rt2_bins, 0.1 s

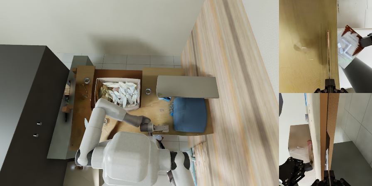R 100 -203 -5, 92 34 -20, -21 -1 -98, 2. L 176 -131 29, -6 -20 -98, -100 -2 6, 1. Camera 63 -46 1204, 36 2 -93, 4 -100 -1

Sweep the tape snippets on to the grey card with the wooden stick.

0 128 128 128 128 128 128 255 133 128 128 128 127 128 255
